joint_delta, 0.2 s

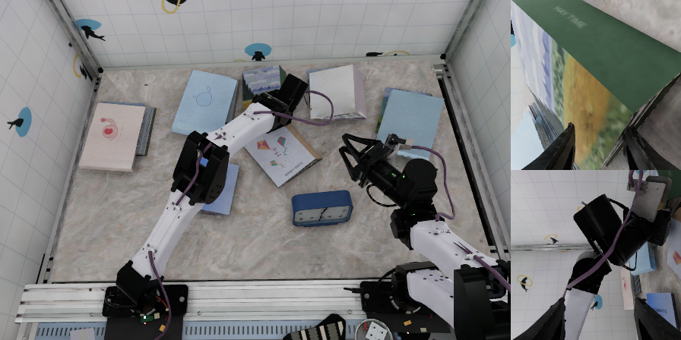R joints 9 60 13 45 -33 90, 301 -176 202, 77 64 -2, -2 -1 -100, 48. L joints -38 152 133 -38 -33 38, 547 -2 36, 70 16 -70, -62 -35 -70, 34. Camera -172 -7 943, 49 5 -87, 0 -100 -5

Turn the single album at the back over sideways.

R500500500500500500501 L499495483527492512477
